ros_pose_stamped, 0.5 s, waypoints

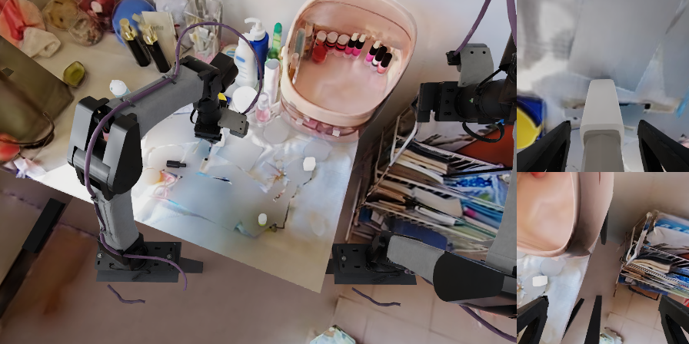R 279 -357 308, 50 1 -87, 1 -100 0, 90. L 338 120 71, 0 1 -100, -99 16 1, 55. Camera -39 -5 796, 33 0 -94, 1 -100 0
right_pose: {position: {x: 0.2787, y: -0.3565, z: 0.3081}, orientation: {x: -0.966, y: -0.007, z: -0.257, w: 0.002}}
right_gripper: {position: 0.0896}
left_pose: {position: {x: 0.3378, y: 0.1201, z: 0.0713}, orientation: {x: -0.647, y: 0.762, z: 0.005, w: 0.001}}
left_gripper: {position: 0.0552}

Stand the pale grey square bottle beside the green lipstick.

right_pose: {position: {x: 0.2787, y: -0.3564, z: 0.3081}, orientation: {x: -0.966, y: -0.007, z: -0.257, w: 0.002}}
left_pose: {position: {x: 0.3379, y: 0.1168, z: 0.0683}, orientation: {x: -0.654, y: 0.756, z: 0.000, w: -0.001}}
left_gripper: {position: 0.0560}
